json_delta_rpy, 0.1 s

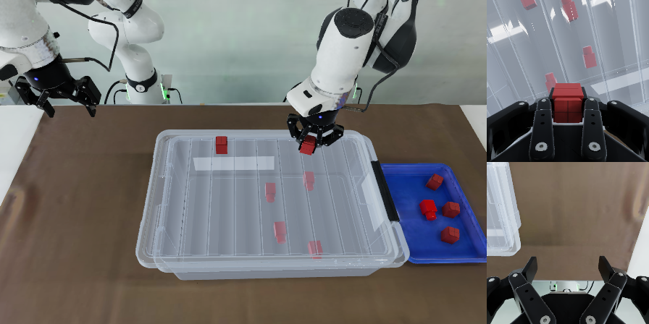R 534 -402 354, -8 -1 -100, 2 -100 1, 88. L 541 150 245, 0 -5 -100, -29 -96 5, 32. Camera 1062 -44 886, -59 4 -80, 2 100 3

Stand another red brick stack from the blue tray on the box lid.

{"left": {"position": {"x": 1.3, "y": -14.7, "z": -0.1}, "rotation": {"roll": 0.0, "pitch": 0.0, "yaw": 1.2}, "grip": 0.00}}
